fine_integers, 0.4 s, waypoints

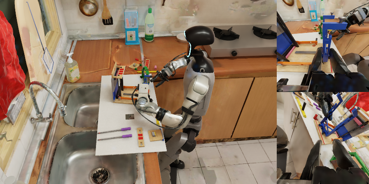R 227 -91 54, 58 76 -28, 73 -33 60, 28. L 274 32 78, 5 -96 -27, -100 -5 -1, 15. Camera 143 1033 919, 12 -76 -64, -99 -16 0
22712,-9149,5374,-16764,-17189,-17867,2792,27410,3155,7783,14430,-13810,11070,1503

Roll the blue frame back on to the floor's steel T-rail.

22710,-9147,5377,-16764,-17190,-17867,2840,27270,3026,7539,14364,-13894,10937,0
